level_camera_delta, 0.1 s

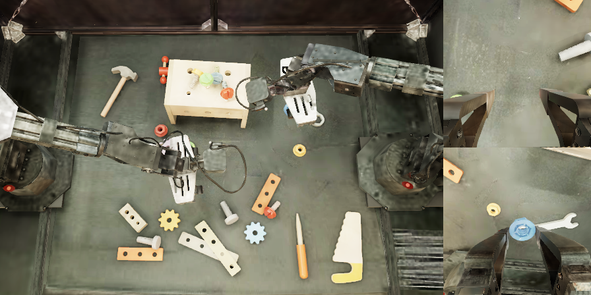R 166 790 344, 1 100 0, -17 0 98, 33. L -56 876 201, 38 92 6, 11 1 -99, 54. Camera 932, 0 95 30, 100 0 0

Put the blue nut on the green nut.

R473480495500488500467 L524493475499511501501
